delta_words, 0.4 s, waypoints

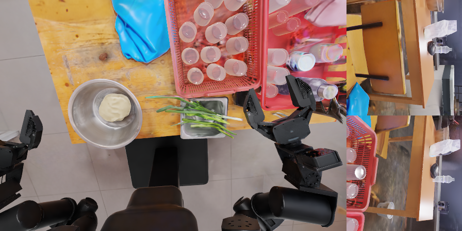R 234 453 -52, -35 26 90, 93 -1 36, 82. L -424 448 -115, 19 26 95, 98 2 -20, 82. Camera 738, -1 95 -31, 100 1 0

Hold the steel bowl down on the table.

R left 36 down 11 near 21 tipnear 8 cw 1 tipleft 2 close 44 L right 16 down 15 near 19 tipnear 8 cw 4 tipleft 4
